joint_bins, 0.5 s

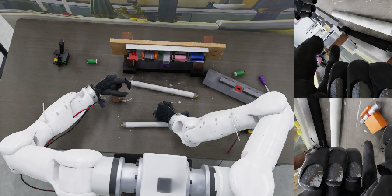R joints -15 -59 -45 -111 -76 33 25, 336 -27 30, 21 -15 -97, -57 -82 0, 23, tips 5 -139 202, 5 -167 194, 2 -128 109, 15 -127 98, 24 -125 89. L joints 70 -30 -30 -85 1 -39 12, 391 149 136, -31 -94 -16, 95 -29 -14, 17, tips -9 147 188, -3 164 183, -18 123 105, -6 123 92, 0 126 80. Camera -41 48 1253, 34 1 -94, 7 -100 1

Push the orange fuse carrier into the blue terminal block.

123 128 128 141 130 127 116 65 128 128 128 128 128 128 128 128 128 128 128 128 128 128 128 128 128 128 128 128 128 128 55 128 128 128 128 128 128 128 128 128 128 128 128 128 128 128
